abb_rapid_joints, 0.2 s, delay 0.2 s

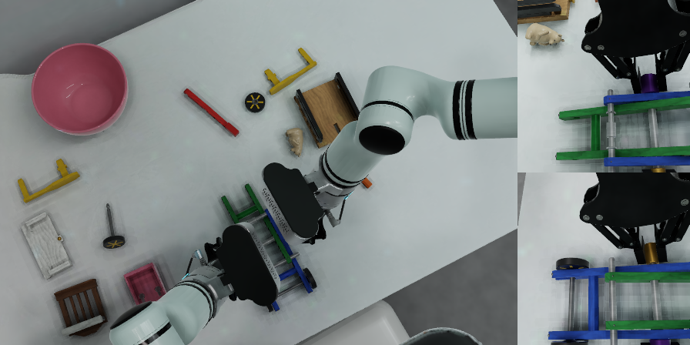R joints 49 94 -151 -72 84 50 -46, 268 -72 27, -8 35 -93, 100 1 -9, 16. L joints -42 -100 158 91 146 45 -175, 266 21 29, 20 -36 -91, -98 0 -22, 12. Camera 171 35 949, 21 -11 -97, -47 -88 0
T_ROB_R: MoveAbsJ [49.1,94.0,-150.7,-71.6,83.7,49.6,-45.6], vmax, fine, tool0;
T_ROB_R: g_MoveTo 16.0;
T_ROB_L: MoveAbsJ [-41.8,-99.8,157.9,90.8,146.0,44.7,-175.0], vmax, fine, tool0;
T_ROB_L: g_MoveTo 11.8;

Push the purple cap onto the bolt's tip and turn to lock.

T_ROB_R: MoveAbsJ [66.6,113.6,-139.0,-9.8,107.3,75.9,-82.5], vmax, fine, tool0;
T_ROB_R: g_MoveTo 0.0;
T_ROB_L: MoveAbsJ [-18.7,-107.9,154.3,95.3,177.7,48.3,-167.8], vmax, fine, tool0;
T_ROB_L: g_MoveTo 0.0;
